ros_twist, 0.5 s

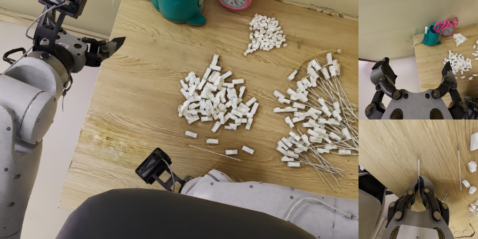R 218 -2 17, 8 16 -98, 88 -47 -1, 0. L 455 247 243, 80 -10 -59, -14 -99 -2, 121. Camera 188 11 1041, 17 4 -98, 25 -97 0

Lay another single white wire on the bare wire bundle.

right_twist: {linear: {x: 0.006, y: 0.012, z: 0.038}, angular: {x: -0.14, y: 0.07, z: 0.00}}
right_gripper: {position: 0.000}
left_twist: {linear: {x: 0.000, y: 0.000, z: 0.000}, angular: {x: 0.00, y: 0.00, z: 0.00}}
left_gripper: {position: 0.121}
